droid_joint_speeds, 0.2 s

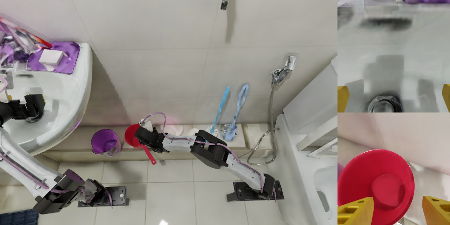R joints 64 152 107 -6 23 34, 326 174 188, 61 36 -70, 41 -91 -10, 51. L joints 51 82 114 -78 40 34, 270 512 659, 83 0 -56, 0 -100 0, 94. Camera -81 46 1185, 47 -1 -88, -3 -100 -1

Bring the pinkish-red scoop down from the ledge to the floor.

[-0.15, 0.49, 0.63, -0.28, -0.21, -0.09, 0.47, 0.00, 0.00, 0.00, 0.00, 0.00, 0.00, 0.00]
